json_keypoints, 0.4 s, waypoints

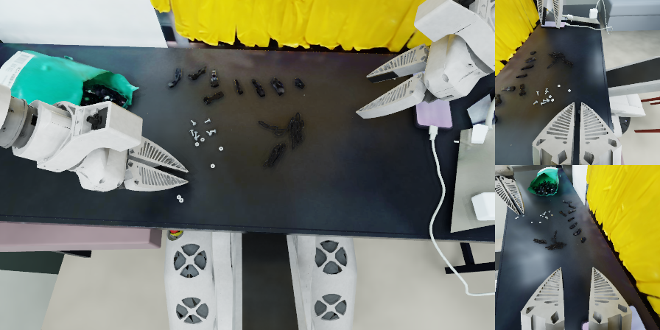R 554 -196 70, 19 46 -87, 92 -38 0, 69. L 423 149 30, 2 -56 -83, -100 -3 -1, 11. Camera 236 29 549, 37 0 -93, -3 -100 -1
{"right": {"points": [530.8, -251.2, 173.7, 512.7, -178.9, 69.6, 595.1, -213.2, 69.8]}, "left": {"points": [420.5, 216.4, 129.7, 407.5, 148.6, 30.3, 438.8, 149.6, 30.5]}}

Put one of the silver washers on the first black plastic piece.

{"right": {"points": [530.4, -251.4, 173.3, 511.5, -178.9, 69.3, 594.7, -213.3, 69.2]}, "left": {"points": [416.6, 218.5, 123.7, 402.5, 150.6, 24.3, 435.9, 151.7, 24.5]}}
